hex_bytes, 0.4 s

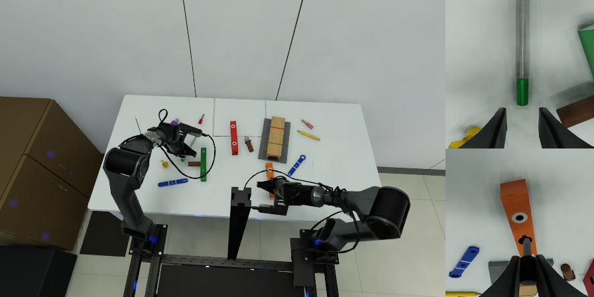R 193 931 370, -3 87 49, -99 -9 10, 13. L -185 959 517, 4 100 9, 92 0 -39, 27. Camera 1016, -1 87 49, 100 1 0

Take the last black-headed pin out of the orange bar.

7A17CA7B674E86AB4FFFF800800800800800800B88
